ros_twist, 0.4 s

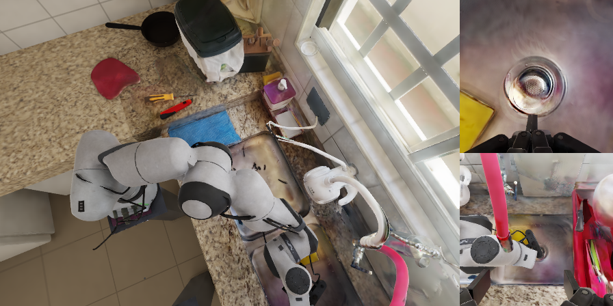R 355 -330 394, 49 2 -87, 1 -100 -2, 88. L 458 -292 -83, 12 -24 -96, -90 -44 0, 0. Camera 296 9 978, 11 27 -95, 92 -39 0

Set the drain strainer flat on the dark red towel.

right_twist: {linear: {x: 0.000, y: 0.000, z: 0.000}, angular: {x: 0.00, y: 0.00, z: 0.00}}
right_gripper: {position: 0.088}
left_twist: {linear: {x: 0.031, y: -0.050, z: -0.060}, angular: {x: 0.28, y: 0.08, z: -0.59}}
left_gripper: {position: 0.000}
